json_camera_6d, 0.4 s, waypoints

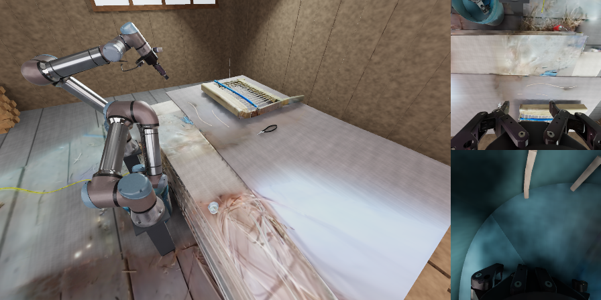R -520 399 1205, 3 93 36, -56 -28 78, 2. L -390 -478 1166, 38 50 78, -54 -56 63, 88. Camera 919, 0 -76 -65
{"right": {"position": [-0.520, 0.399, 1.205], "rotation": [-0.826, 0.229, -0.514, -0.562, -0.282, 0.778], "gripper": 0.002}, "left": {"position": [-0.390, -0.478, 1.166], "rotation": [-0.751, 0.658, -0.054, -0.539, -0.564, 0.626], "gripper": 0.088}}

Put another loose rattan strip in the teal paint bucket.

{"right": {"position": [-0.518, 0.422, 1.209], "rotation": [-0.983, 0.090, -0.158, -0.177, -0.290, 0.940], "gripper": 0.000}, "left": {"position": [-0.390, -0.478, 1.166], "rotation": [-0.751, 0.658, -0.054, -0.539, -0.564, 0.626], "gripper": 0.088}}
